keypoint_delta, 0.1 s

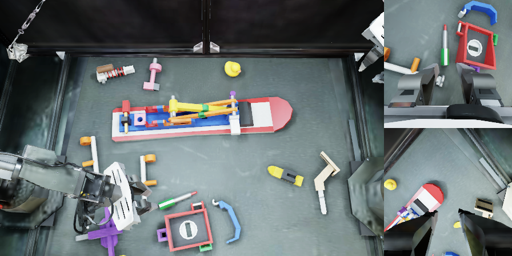R 331 563 321, -9 98 20, 72 20 -67, 24. L -128 768 102, 50 87 -5, 38 -27 -89, 28. Camera 849, -4 94 35, 100 4 0

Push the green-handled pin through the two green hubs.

R500500500503501497497499503 L501511498494502501499499494
